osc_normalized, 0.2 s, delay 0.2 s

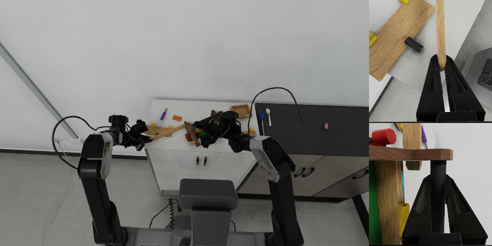R 459 7 117, 46 83 -32, 33 18 93, 16. L 403 228 60, 36 -68 -64, -88 -48 1, 7. Camera -84 50 927, 56 2 -83, 3 -100 0

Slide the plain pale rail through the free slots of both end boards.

[0.000, 0.000, 0.000, 0.000, 0.000, 0.000, 1.00, 0.020, -0.032, 0.001, 0.000, 0.000, 0.000, 0.94]
